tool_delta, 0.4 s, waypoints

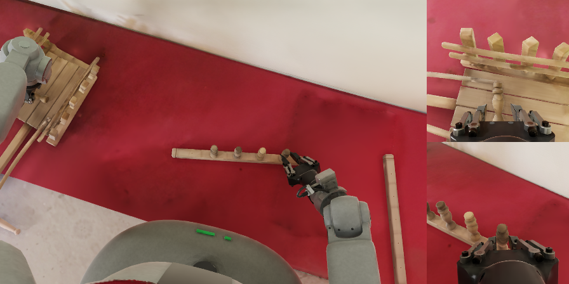R 200 1178 293, -32 68 66, 90 0 44, 20. L -512 1175 472, -29 95 10, 31 -1 95, 41. Camera 1250, 0 96 27, 100 0 0

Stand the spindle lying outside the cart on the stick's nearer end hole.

R497499503500500500480 L502498516500500499501
